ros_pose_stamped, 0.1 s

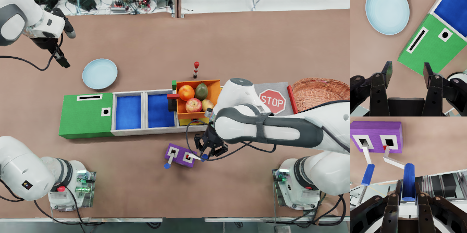R 56 -94 193, -51 24 -83, -35 -94 -6, 22. L 406 458 358, 3 6 -100, -80 -60 -5, 50. Camera -80 9 1036, 34 2 -94, -1 -100 -2
right_pose: {position: {x: 0.0560, y: -0.0941, z: 0.1931}, orientation: {x: -0.942, y: 0.162, z: 0.284, w: 0.079}}
right_gripper: {position: 0.0223}
left_pose: {position: {x: 0.4063, y: 0.4576, z: 0.3581}, orientation: {x: -0.893, y: 0.449, z: 0.001, w: 0.031}}
left_gripper: {position: 0.0496}

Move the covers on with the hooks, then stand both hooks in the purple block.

right_pose: {position: {x: 0.0548, y: -0.0952, z: 0.1900}, orientation: {x: -0.941, y: 0.162, z: 0.285, w: 0.079}}
right_gripper: {position: 0.0001}
left_pose: {position: {x: 0.4228, y: 0.4855, z: 0.3798}, orientation: {x: -0.899, y: 0.437, z: 0.004, w: 0.016}}
left_gripper: {position: 0.0498}
